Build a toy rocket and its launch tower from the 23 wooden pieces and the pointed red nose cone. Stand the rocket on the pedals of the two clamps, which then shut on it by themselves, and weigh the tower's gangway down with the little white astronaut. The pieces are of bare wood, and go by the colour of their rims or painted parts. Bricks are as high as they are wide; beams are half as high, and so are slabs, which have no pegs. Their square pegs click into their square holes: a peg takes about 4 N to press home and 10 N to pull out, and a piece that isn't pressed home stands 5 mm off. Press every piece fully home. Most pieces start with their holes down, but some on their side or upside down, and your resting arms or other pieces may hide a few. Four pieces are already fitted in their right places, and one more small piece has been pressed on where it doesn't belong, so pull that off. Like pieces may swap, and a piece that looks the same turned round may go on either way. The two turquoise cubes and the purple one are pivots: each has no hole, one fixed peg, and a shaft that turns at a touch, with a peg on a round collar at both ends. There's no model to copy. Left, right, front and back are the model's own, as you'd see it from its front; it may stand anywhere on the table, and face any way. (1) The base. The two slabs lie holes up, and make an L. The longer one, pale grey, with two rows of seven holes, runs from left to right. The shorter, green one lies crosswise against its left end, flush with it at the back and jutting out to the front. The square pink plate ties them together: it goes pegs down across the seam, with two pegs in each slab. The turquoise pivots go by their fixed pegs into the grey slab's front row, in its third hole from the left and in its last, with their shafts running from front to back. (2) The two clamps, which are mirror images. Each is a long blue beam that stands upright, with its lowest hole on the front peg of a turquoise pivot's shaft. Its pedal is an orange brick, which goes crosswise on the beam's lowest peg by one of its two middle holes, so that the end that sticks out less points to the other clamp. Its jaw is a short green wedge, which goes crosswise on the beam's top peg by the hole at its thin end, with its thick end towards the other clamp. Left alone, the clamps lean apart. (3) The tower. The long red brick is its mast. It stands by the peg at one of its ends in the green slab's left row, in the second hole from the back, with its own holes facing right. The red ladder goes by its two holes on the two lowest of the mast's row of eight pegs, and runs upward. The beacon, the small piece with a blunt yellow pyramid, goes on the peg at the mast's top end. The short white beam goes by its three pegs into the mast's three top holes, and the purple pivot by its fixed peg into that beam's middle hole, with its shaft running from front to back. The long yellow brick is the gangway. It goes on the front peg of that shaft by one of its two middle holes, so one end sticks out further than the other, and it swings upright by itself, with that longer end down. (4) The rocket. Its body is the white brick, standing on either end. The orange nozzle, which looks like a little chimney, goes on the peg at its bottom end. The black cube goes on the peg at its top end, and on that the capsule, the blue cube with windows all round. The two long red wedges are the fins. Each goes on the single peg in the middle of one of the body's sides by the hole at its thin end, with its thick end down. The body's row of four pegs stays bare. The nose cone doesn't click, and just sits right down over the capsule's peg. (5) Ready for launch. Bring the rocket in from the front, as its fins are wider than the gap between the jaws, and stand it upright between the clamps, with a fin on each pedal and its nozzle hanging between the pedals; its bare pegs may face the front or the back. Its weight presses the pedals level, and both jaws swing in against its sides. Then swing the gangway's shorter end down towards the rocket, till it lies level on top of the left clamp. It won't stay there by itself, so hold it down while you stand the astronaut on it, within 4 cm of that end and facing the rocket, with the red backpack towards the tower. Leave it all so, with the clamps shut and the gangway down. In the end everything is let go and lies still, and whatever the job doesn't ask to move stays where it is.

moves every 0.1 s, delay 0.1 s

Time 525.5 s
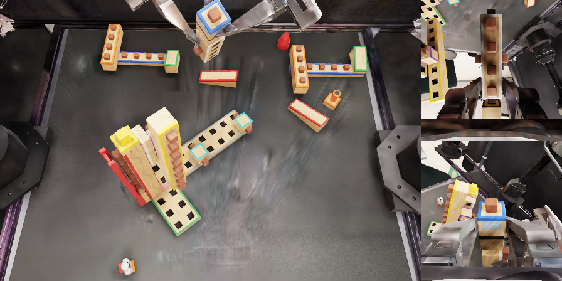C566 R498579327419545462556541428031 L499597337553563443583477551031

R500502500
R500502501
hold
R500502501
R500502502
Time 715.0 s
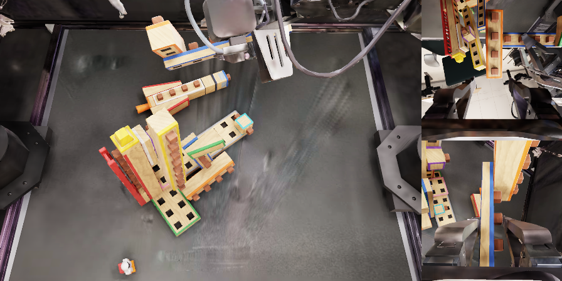C566 R501600334438575522524545414027 L478577332535563431594476526053

R515538495468523495490
R515538494468523494490
R516537494468525493490
R516536492468525493490
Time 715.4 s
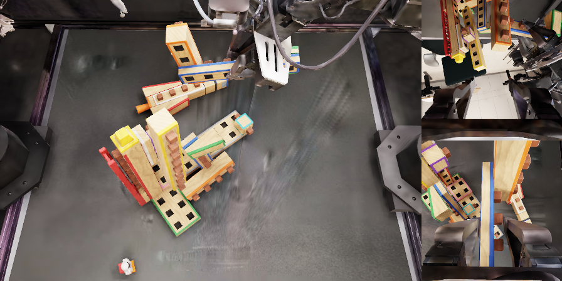C566 R507613332447585505492501400027 L478577333535563431594477527053

R516536492469526493490
R515534492470526493490
R515533492471527493490 L508509503497500500500
R515532492471528493490 L516518507495500499500
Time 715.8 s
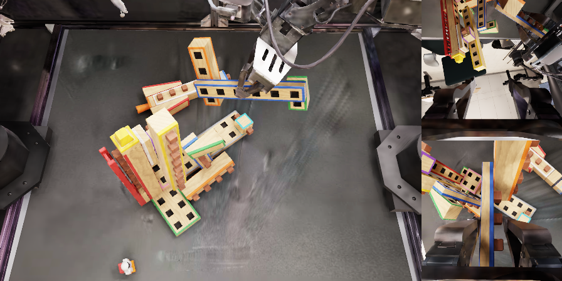C566 R512623330453588492462471412027 L478578333535563431594477527053

R514529492472528493490 L526533512491500499500
R514527492472528492490 L532544514489499499500
R514524493473528492490 L537556516486498499500
R514523493473528492490 L538563517485497499500
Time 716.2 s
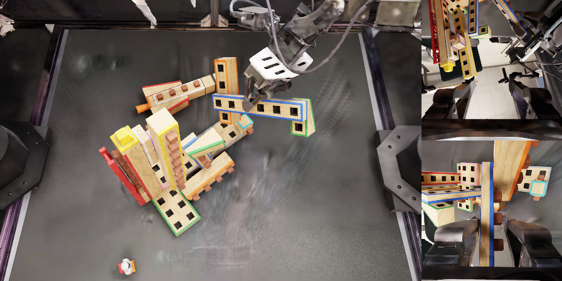C566 R517633327455587478432451446027 L488589337537555425593478530053

R513521493473528491490 L536568516485495499500
R513519493473529491490 L534570513486495499500
R513518494473529491490 L529572511487493500500
R513517494473529491490 L526573510487493501500
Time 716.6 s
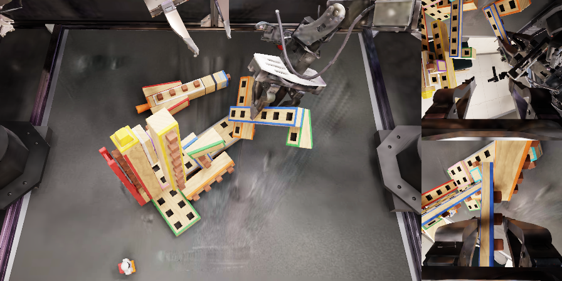C566 R522639324454582467414449493027 L502612343542540419591482538053

R511514495474529491490 L521575508488491501500
R511512496474529490490 L518576507489491502500
R511511496474529490490 L512573504491491503500
R511511497474529491490 L508569502492491503500
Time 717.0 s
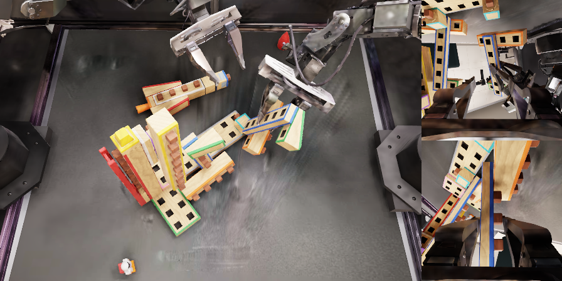C566 R525645323450576459415466540027 L510639347550530419586490550053

R509513498476527491490 L504560500494492503500
R508514499477526492490 L501552499495493503500
R501519506482520494490 L499539498496495503500
R495526513486515495490 L498530497497497503500
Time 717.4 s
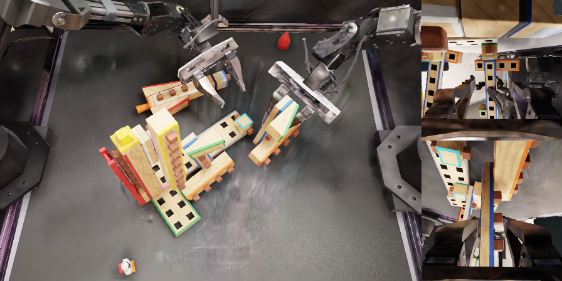C566 R527649323444570456432490572027 L512661348557526422581497558053

R491525516491509496490 L497516496
R491519516495504498490 L497507496
R492509510 L497500496
R495503505 L497499497
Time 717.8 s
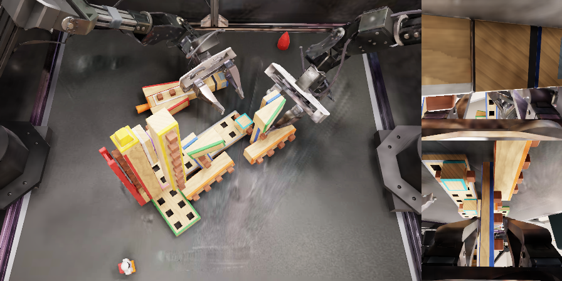C566 R525656328442568456440500580027 L512667348558525423580501560053

R498501501 L498498497
R498500500 L499498498
L500496499
L500496499
